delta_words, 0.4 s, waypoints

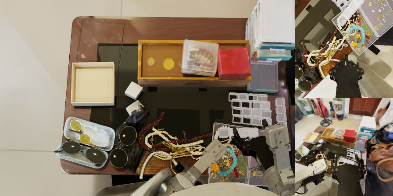R 257 1071 173, -22 54 81, 97 2 26, 69. L 126 1238 82, 26 93 28, 71 1 -70, 4. Camera 1272, 0 97 23, 100 0 0

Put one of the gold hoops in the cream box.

L left 1 up 41 away 4 tipright 1 close 4
